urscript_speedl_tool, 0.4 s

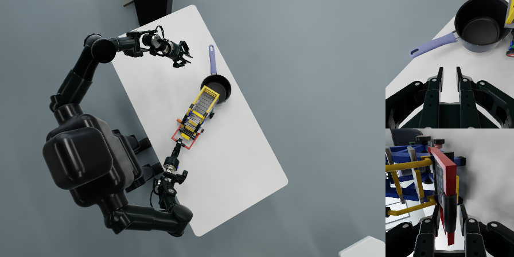R -66 1457 138, 28 43 86, -25 89 -37, 29. L -13 1306 545, 61 79 0, -30 23 -93, 24. Camera 1512, 0 99 14, 100 0 0

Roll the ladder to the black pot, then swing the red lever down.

speedl(in_tool([0.000, 0.000, -0.004, 0.00, 0.00, 0.00]), a=5) # right
rq_move(170) # right
speedl(in_tool([0.000, 0.000, 0.000, 0.00, 0.00, 0.00]), a=5) # left
rq_move(187) # left
